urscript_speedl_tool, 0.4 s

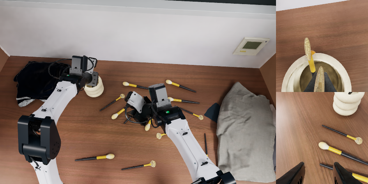R -18 705 289, -69 66 30, 42 4 91, 33. L -218 771 504, 9 78 62, 98 3 -19, 6. Camera 903, 2 88 47, 100 -2 0

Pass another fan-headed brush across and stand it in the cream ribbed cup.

speedl(in_tool([0.000, 0.000, 0.000, 0.00, 0.00, 0.00]), a=5) # right
rq_move(161) # right
speedl(in_tool([-0.014, 0.003, 0.018, 0.00, 0.00, 0.00]), a=5) # left
rq_move(255) # left
